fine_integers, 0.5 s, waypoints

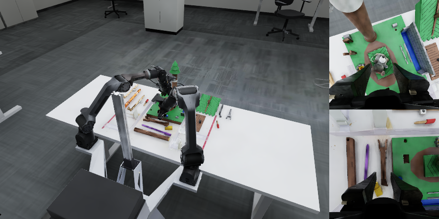R 313 -7 70, 1 36 -93, 100 -2 1, 37. L 497 17 94, 33 -13 -94, -34 -94 1, 57. Camera -614 -423 926, 72 31 -62, 38 -92 -1
31306,-742,6996,-20384,-20103,-3882,3699,49691,1683,9439,29770,-5180,5426,5736

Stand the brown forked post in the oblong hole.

31205,-394,5902,-20241,-20293,-3753,3578,37773,9096,25062,24214,-8866,9273,5802
